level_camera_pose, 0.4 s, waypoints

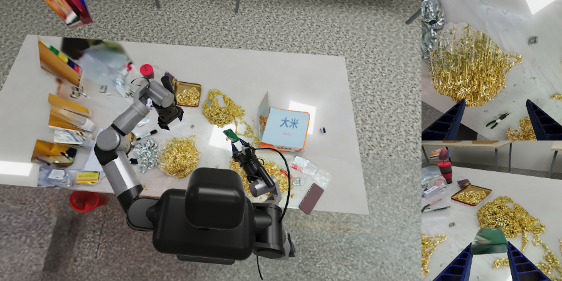R 142 1000 317, -40 26 88, 91 2 41, 43. L -188 972 399, 5 100 -5, 76 0 65, 75. Camera 1209, 1 95 30, 100 -1 0
R536750329460526588591502541043 L453743350505600495576500565075

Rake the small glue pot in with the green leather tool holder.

R549749328472530591596502529000 L440742350505600495576500565075
